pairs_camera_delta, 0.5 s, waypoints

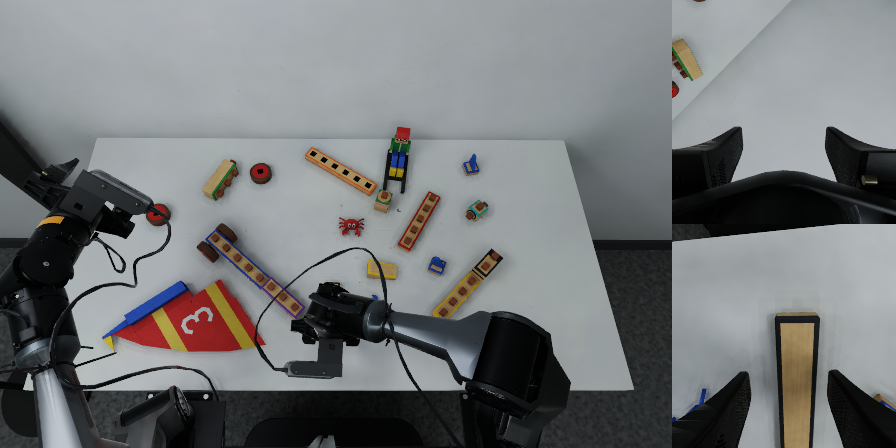R -8 219 825, 2 42 91, -100 -4 4, 53. L -369 -67 653, -12 -59 80, -73 -49 -48, 72. Camera 884, 1 -42 -91

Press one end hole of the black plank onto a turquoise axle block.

R: position x=-2 y=+2 z=+1 rotation rx=-0.2 ry=-0.6 rz=+0.4 grip=+1 | L: position x=+0 y=+0 z=+0 grip=+1
